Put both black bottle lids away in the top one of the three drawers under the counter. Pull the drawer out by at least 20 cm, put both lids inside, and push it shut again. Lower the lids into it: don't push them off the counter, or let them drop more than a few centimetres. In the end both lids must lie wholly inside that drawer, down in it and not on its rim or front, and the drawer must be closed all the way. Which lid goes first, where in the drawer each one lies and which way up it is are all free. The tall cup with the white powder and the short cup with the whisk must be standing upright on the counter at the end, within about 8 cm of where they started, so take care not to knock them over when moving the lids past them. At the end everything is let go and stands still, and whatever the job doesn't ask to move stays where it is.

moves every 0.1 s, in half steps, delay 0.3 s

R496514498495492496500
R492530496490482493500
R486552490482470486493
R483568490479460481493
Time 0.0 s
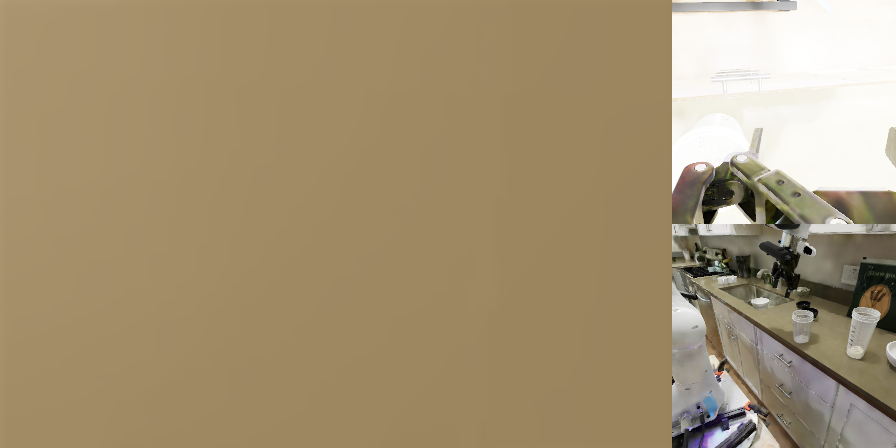C526 R504625558475596510452479585088e423534488

R480576490476456477491
R479578488475452476500
R481578487477452475493
R482576486477452475500
R484576484477452475492
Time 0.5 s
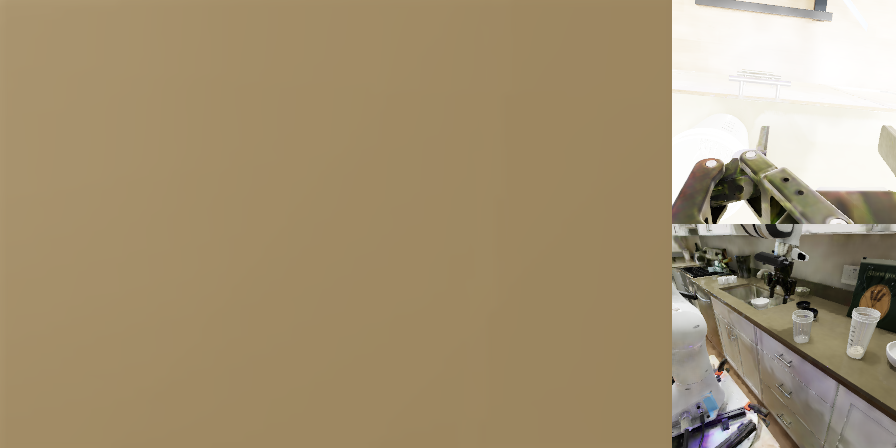C526 R501635557483598492434494575077e423534490

R484576484477450475500
R484576484476450477492
R482574486476450477500
R483574487476452477493
R483574490478452476500
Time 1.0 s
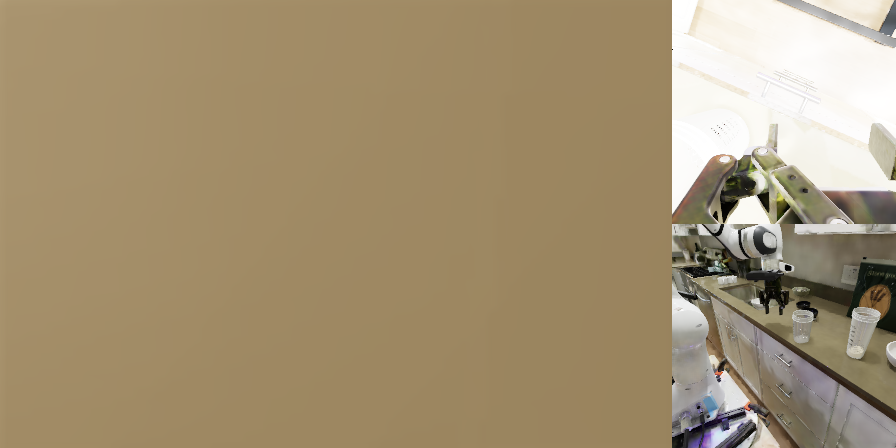C526 R497650555502597474416516551067e422534492

R483574490478454476493
R484574492478454476500
R487574492478456476493
R488576494478456476500
R491576494479456478493
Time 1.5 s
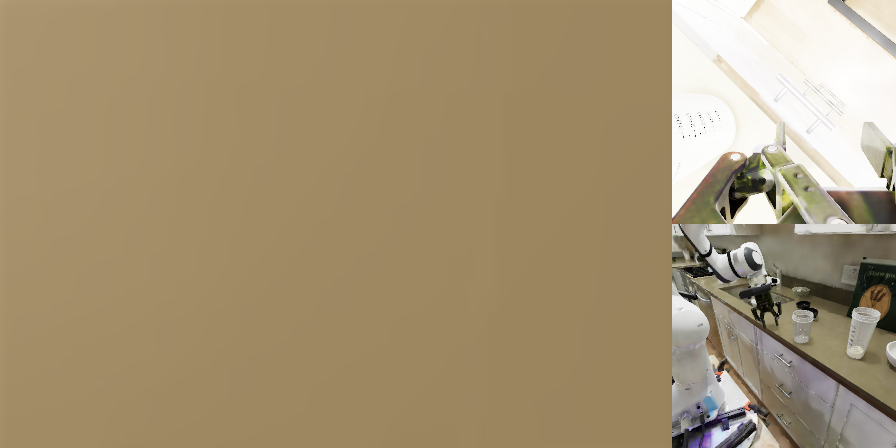C526 R494663552525590463408533519055e423534497

R495578496479456478500
R498578497480456480493
R500580497479456481500
R505582497479458481492
R509580496479458481500
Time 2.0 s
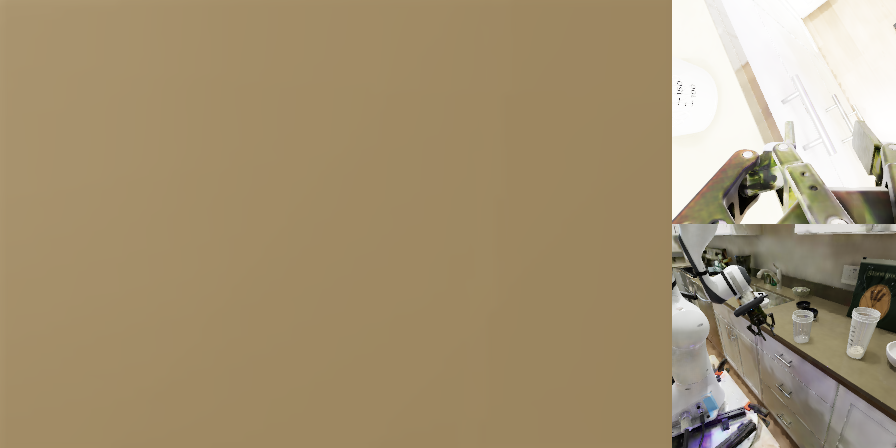C526 R492676550550577460414548485047e430535506

R514574495479462481492
R514566500480466482500
R513556505484470484500
R511536512491480487500
R511528512493484487500
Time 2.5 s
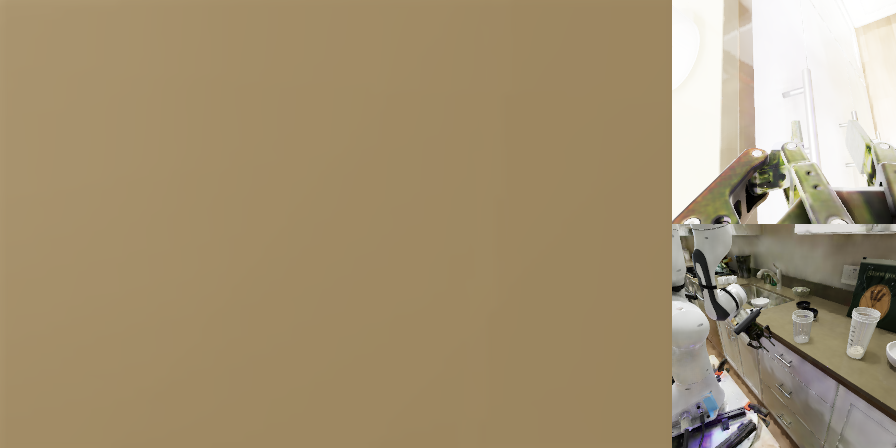C526 R494690547568565466427552455034e443539518

R515522511495486489500
R517518510495486489500
R515518507496486491500
R516518506497486490500
R515518504497488490500
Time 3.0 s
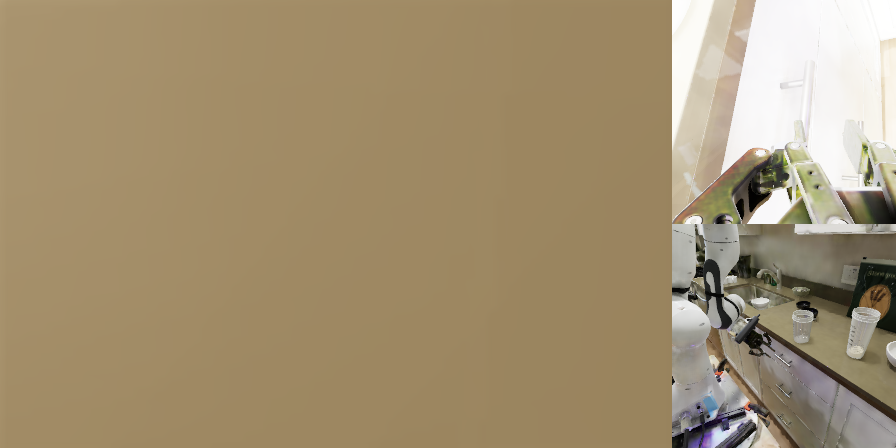C526 R495696548575560471436552443034e451545526

R515518504497488490500
R512514506499492491500
R510508507500494493500
R509502509501496494500
R509498509502498496500
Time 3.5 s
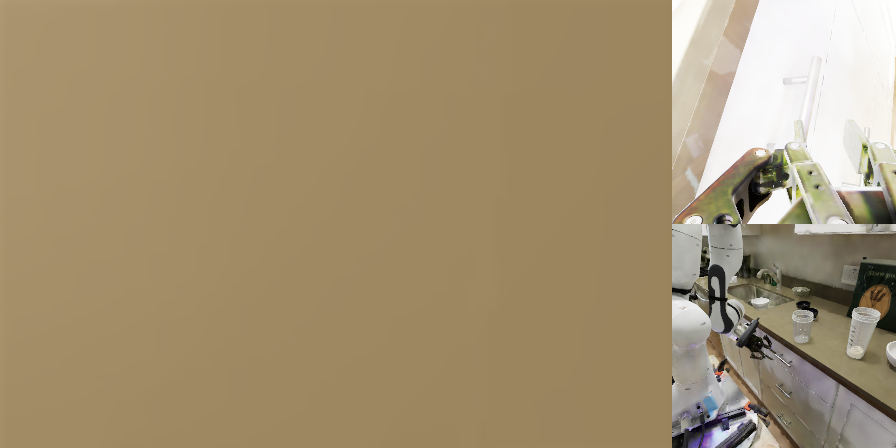C526 R496699547579556474442552437034e454548530

R509496506504498495500
R509496506504498495500
R508496504
R504498502
hold
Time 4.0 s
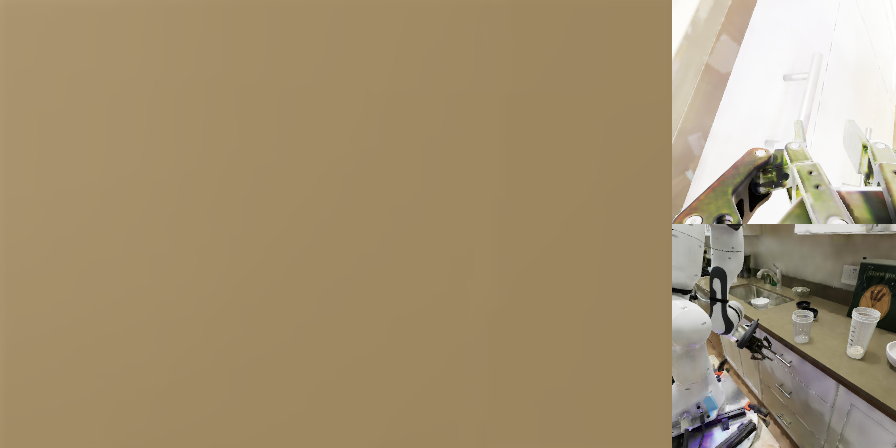C526 R497700548580555475444552436034e455549532

hold
hold
hold
R517510496
R533516494
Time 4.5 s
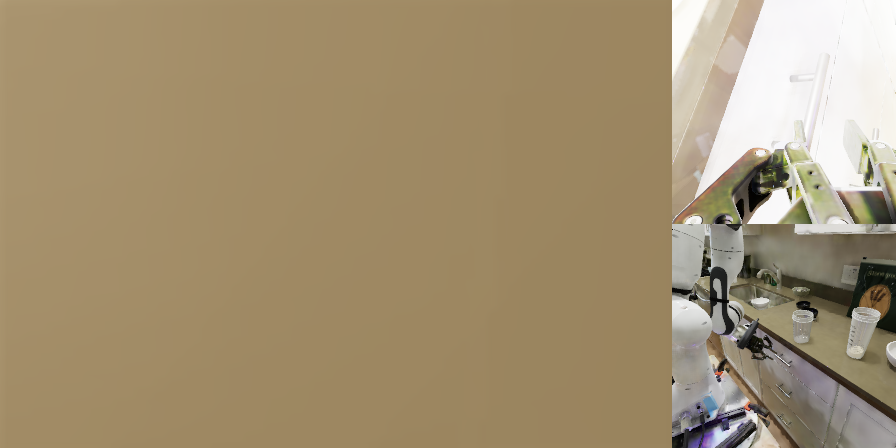C526 R497699548580554476445554436034e456549532

R555530488
R567544484
R551540486
R531532488498504504500
R511520495498504504488
R500510500500502503488
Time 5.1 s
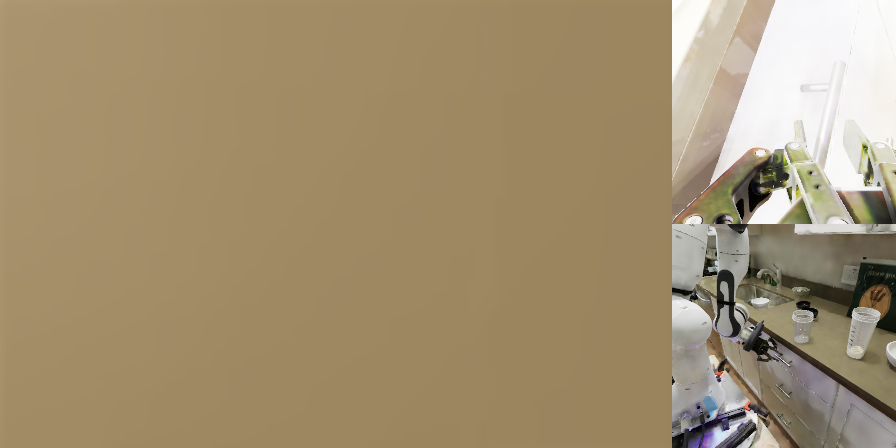C526 R506703547582553477447555436034e459552533

R500504500500502503491
hold
hold
hold
hold
